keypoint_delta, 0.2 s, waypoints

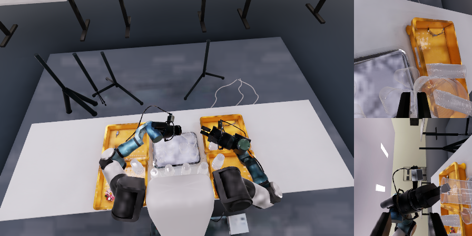R 134 999 521, -87 0 48, 0 100 0, 48. L -13 1099 568, 61 71 36, 79 -59 -17, 7. Camera 1334, -2 85 52, 100 2 0

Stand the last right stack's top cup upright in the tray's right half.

R500500500500495500500504500 L512500505474522505477511504
